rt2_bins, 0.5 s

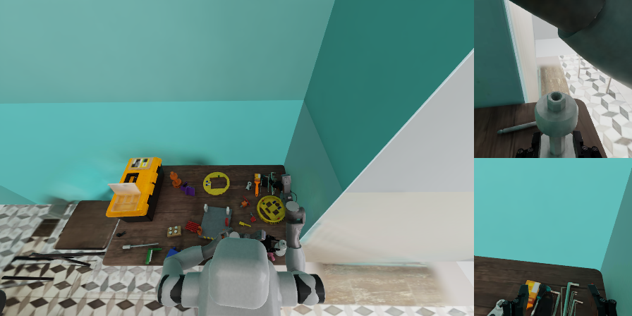R 570 -239 247, 95 13 -27, 14 -99 1, 70. L 220 -216 90, -10 -96 -26, -99 10 0, 38. Camera -48 -1 1192, 64 1 -77, 0 -100 -1

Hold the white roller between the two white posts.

0 128 128 128 128 128 128 0 127 117 124 128 128 128 121
